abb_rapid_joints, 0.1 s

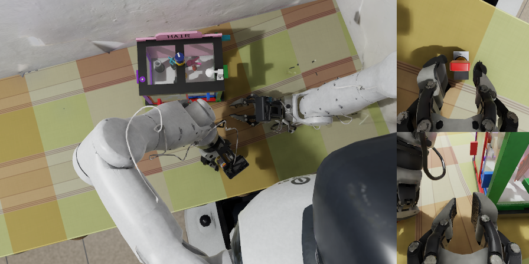R joints 0 -76 -70 -88 -3 6 -59, 337 42 93, 22 96 -17, 97 -23 0, 23. L joints -5 -69 51 -93 85 -35 26, 196 106 30, -52 -23 -82, -41 91 0, 37. Camera 209 171 1185, 8 -1 -100, -25 -97 -1
T_ROB_R: MoveAbsJ [0.3,-76.4,-69.8,-88.1,-2.9,5.7,-58.7], vmax, fine, tool0;
T_ROB_R: g_MoveTo 22.7;
T_ROB_L: MoveAbsJ [-5.3,-69.5,51.1,-93.4,84.5,-34.6,25.7], vmax, fine, tool0;
T_ROB_L: g_MoveTo 37.1;

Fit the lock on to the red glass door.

T_ROB_R: g_MoveTo 21.8;
T_ROB_L: g_MoveTo 0.0;
